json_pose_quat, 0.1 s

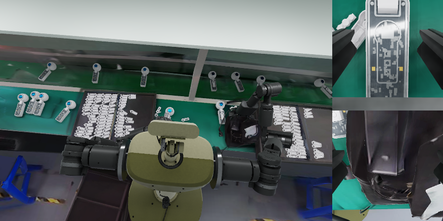R 403 -425 112, 1 0 -100, -3 -100 0, 78. L 387 38 31, 43 -8 -90, -19 -98 0, 59. Camera -199 12 1249, 48 3 -88, 9 -100 2
{"right": {"position": [0.403, -0.425, 0.112], "rotation": [0.001, 1.000, -0.016, 0.006], "gripper": 0.078}, "left": {"position": [0.387, 0.038, 0.031], "rotation": [0.020, 0.970, -0.093, 0.223], "gripper": 0.059}}

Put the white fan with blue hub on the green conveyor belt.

{"right": {"rotation": [0.002, 1.000, -0.017, 0.006]}, "left": {"position": [0.386, 0.040, 0.026], "rotation": [0.019, 0.970, -0.092, 0.223], "gripper": 0.053}}
